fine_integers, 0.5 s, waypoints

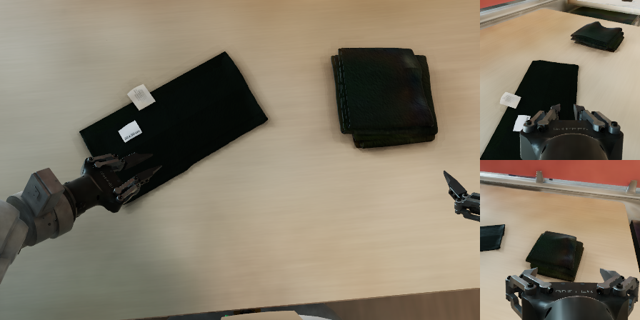R 298 -350 180, 79 19 -58, 24 -97 1, 102. L 365 140 77, 45 -68 -58, -83 -56 0, 24. Camera 91 17 1017, 27 -2 -96, -9 -100 0
29798,-34969,18032,-26887,-3411,-13841,10180,36532,13966,7684,21679,-11590,11254,2387

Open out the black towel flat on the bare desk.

29798,-34969,18032,-26887,-3411,-13841,10180,37381,11560,6232,20953,-12326,10908,2191
